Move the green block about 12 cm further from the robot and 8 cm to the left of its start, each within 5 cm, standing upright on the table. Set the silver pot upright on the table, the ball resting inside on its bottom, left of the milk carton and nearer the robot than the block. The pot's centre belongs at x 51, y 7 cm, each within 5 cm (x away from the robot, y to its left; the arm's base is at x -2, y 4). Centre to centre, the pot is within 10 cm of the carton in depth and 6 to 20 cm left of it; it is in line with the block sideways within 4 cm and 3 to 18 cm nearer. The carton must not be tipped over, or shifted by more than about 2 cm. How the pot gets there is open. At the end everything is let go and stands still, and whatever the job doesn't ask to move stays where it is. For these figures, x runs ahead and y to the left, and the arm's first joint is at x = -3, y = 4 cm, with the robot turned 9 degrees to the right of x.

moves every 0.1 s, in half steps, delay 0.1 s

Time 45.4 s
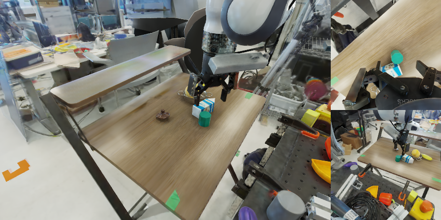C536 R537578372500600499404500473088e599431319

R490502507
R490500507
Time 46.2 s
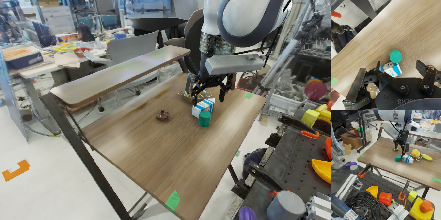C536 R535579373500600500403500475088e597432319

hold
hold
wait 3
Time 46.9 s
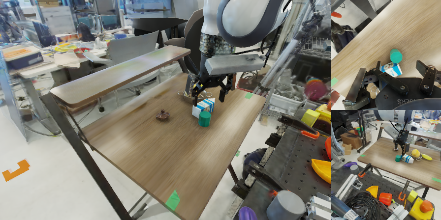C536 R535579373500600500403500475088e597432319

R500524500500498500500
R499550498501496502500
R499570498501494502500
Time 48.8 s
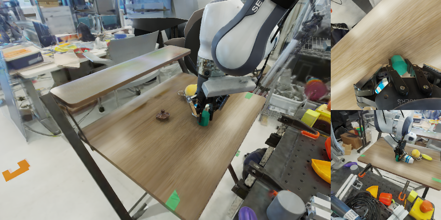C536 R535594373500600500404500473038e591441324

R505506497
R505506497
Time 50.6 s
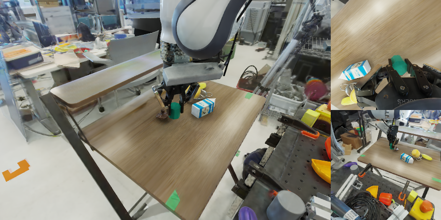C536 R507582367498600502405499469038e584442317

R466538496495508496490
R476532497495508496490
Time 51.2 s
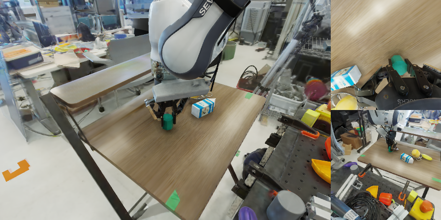C536 R503593366500600501405500470038e579451319

R483498498497506499490
R486500499498506501490
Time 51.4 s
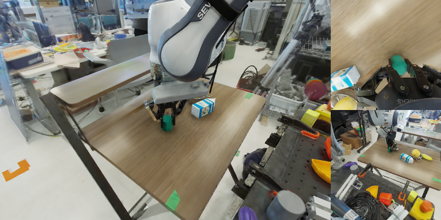C536 R503594366500600501405500470038e578452319

R486504496497506499490
R486506496497506499490
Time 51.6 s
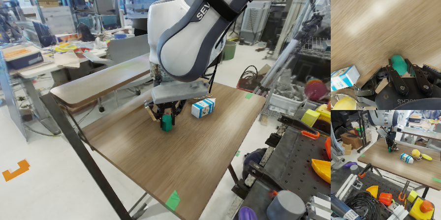C536 R502594367500600501405500470038e578452319

R486506496497506499490
R488506495497506499490
R488506495497506499490
R488506495497506499490
R488504495497506499490
R488504495497506499490
R488504495497506499490
R488504495497506499490
R490506494
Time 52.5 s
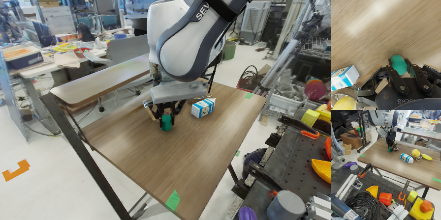C536 R502594367500600501405500470038e578453319

R492506493
R492506493
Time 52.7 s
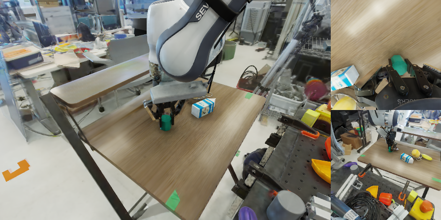C536 R502594367500600501404500471038e578453320

R492504493
R492504493
R493506492
R493504492
R493504492
R493504492
R493504492
R493504492497504499527
R493504492497504499527
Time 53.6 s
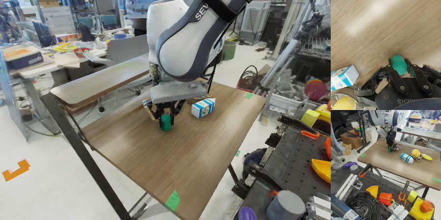C536 R502594367500600501404500471038e578453320

R493504492497504499527
R491498496497504499518
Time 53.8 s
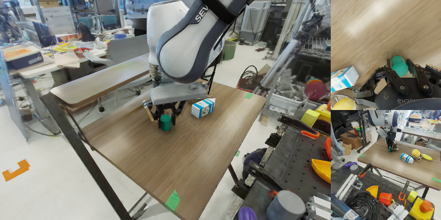C536 R502595366500600501404500471051e577454320

R490488499498504501509
R493484499
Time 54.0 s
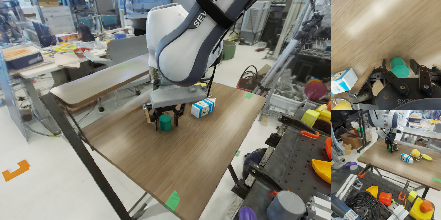C536 R501597366500600501404500472065e577455320

R499486498
R505488497
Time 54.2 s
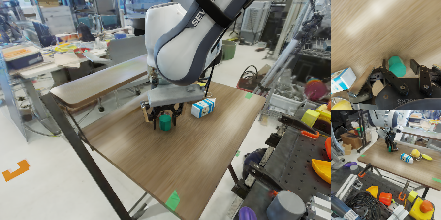C536 R500596366499600501404500472065e577455320

R507490496
R507492496
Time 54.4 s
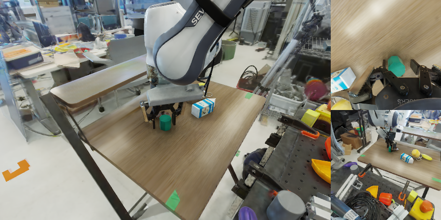C536 R500596366499600501404500473065e577455320

R507492496
R505494497
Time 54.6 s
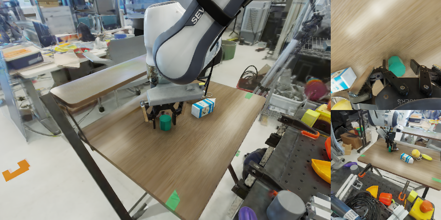C536 R500595366500600500404500473065e577454320

R505482497
R505468497
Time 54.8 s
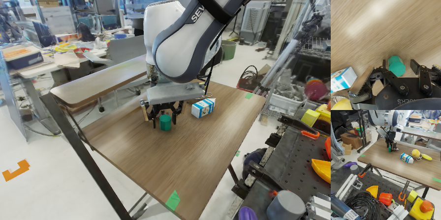C536 R500595366500600500404500473065e577454320

R506432499
R508398498
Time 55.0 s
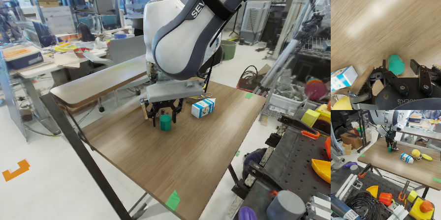C536 R500592367500600500404500473065e578453320

R526402518500492500500
R544416535500486500500
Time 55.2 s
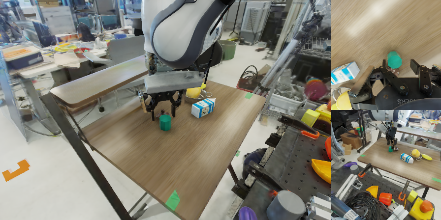C536 R499586368500600500404500473065e580449319

R560442552500478500500
R570470562497474499460
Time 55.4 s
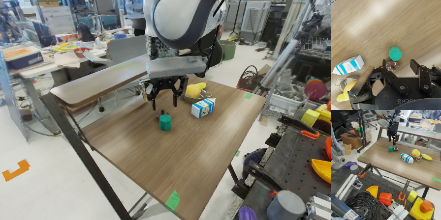C536 R501578371500600501404500471065e583445319

R570490567497472499460
R567500569500472500460
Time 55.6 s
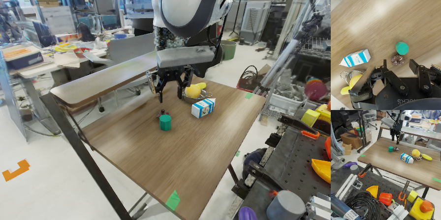C536 R506575377500600500406500466056e586443320

R550504550500476500469
R545504550500474500479
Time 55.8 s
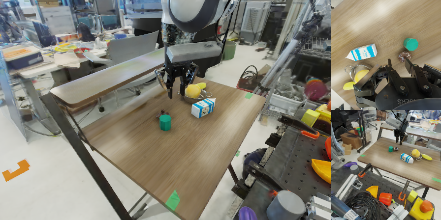C536 R511575383500600499408500461035e588443323

R545502553501472502489
R550500564501470502500
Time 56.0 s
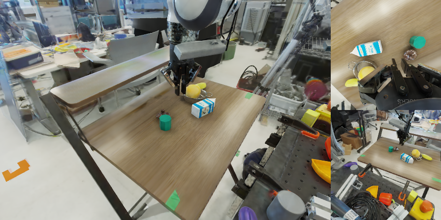C536 R515575386500600499410500457019e590443325

R543500554503476501500
R544498560503476501500
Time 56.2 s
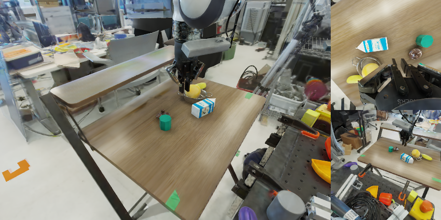C536 R519575391500600499412500452019e592443327

R541498564503474501500
R543498572503470501500
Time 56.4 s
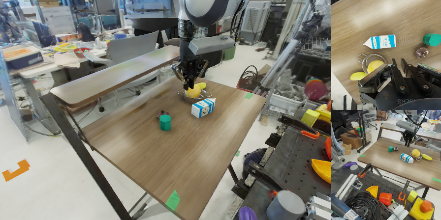C536 R523575395500600499414500448019e594443328

R533498562502476499500
R535502565500476500500
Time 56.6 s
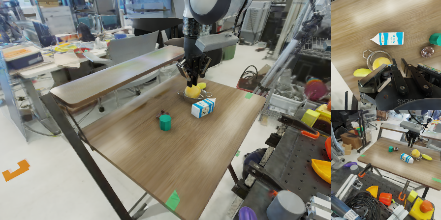C536 R527574400500600500417500444019e595443330

R535506570500474500500
R537512573501472502500
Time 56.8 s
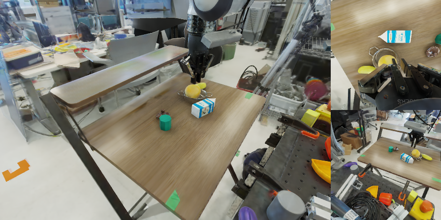C536 R531572405500600499421500439019e598443332

R530516568503474501500
R523526560502480499500
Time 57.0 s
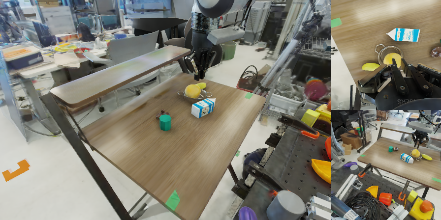C536 R534572409500600499423500436019e599443333

R515532549502486499500
R508534544500488500500
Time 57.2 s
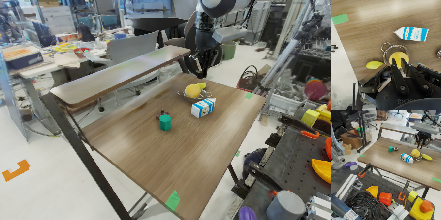C536 R537572413500600499425500433019e600444335

R505534538500490500500
R503530535501492502500
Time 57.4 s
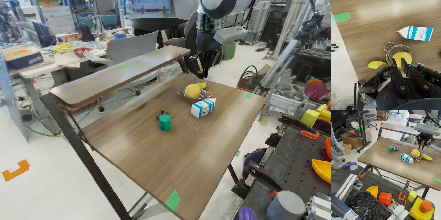C536 R538574415500600499426500433019e601445336

R501528531503492501500
R500526530503492501500
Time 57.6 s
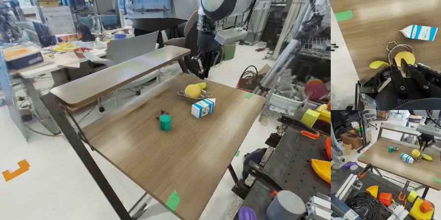C536 R539575417500600499426499432019e601447337

R500524530503492501500
R500524530503492501500
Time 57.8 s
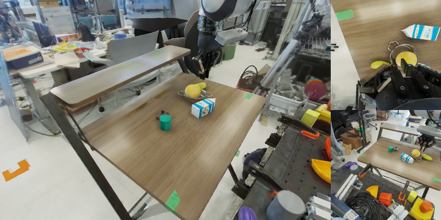C536 R540576418500600499427499432019e601447338

R499524528503492501500
R497522524503492501500
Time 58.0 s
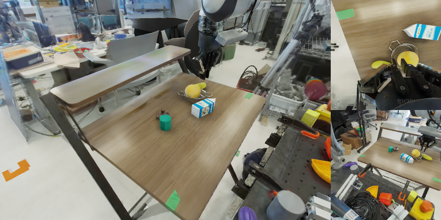C536 R541576419500600499427499432019e601448338

R494520519503492501500
R493518517503492501500
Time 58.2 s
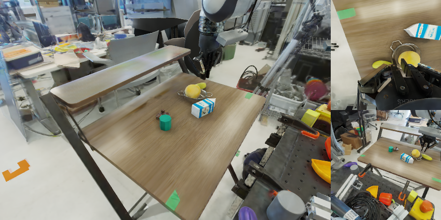C536 R541576419500600499427499432019e601448339

R492518515503494501500
R492518515503494501500
